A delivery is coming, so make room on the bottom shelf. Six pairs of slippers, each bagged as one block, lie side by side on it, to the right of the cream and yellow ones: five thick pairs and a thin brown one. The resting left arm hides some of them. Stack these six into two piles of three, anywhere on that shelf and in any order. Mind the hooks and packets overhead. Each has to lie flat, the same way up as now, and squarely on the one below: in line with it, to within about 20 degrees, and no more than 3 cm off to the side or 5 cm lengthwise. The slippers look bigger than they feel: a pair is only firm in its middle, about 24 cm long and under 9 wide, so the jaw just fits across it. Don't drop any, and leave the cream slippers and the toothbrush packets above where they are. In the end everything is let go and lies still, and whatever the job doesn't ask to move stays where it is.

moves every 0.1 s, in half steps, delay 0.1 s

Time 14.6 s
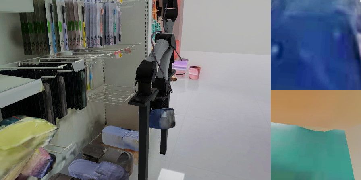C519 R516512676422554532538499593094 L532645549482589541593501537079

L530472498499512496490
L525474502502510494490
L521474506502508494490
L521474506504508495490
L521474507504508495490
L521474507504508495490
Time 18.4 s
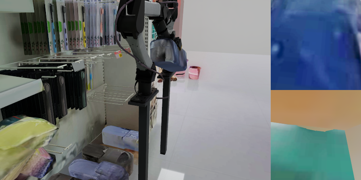C519 R516512676422554532538499593094 L548541526542583536585477454079

L441360475540490484490
L440370459542486490490
L442376449543482492490
L449396446540480495490
L459408449537480496490
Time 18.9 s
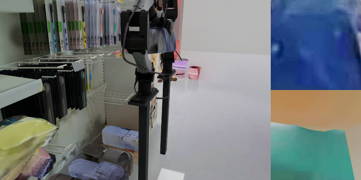C519 R516512676422554532538499593094 L532519516538569561591484462079

L466428458530484498490
L460436456528480499490
L449438452529472497490
L448444460527468497490
L450444457529462497490
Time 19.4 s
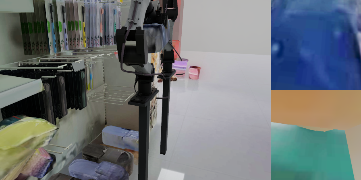C519 R516512676422554532538499593094 L524510504530556577595492469079

L450446450528460499490
L458450445529456502490
L468450446530456504490
L483458452527454508490
L493462455524456509490
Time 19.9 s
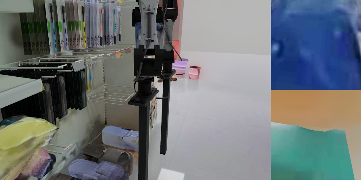C519 R516512676422554532538499593094 L515505492504543590600496498078

L503464461524458511490
L513464464521462512490
L520468467519462511490
L525468471519462513490
L526470475519462513490
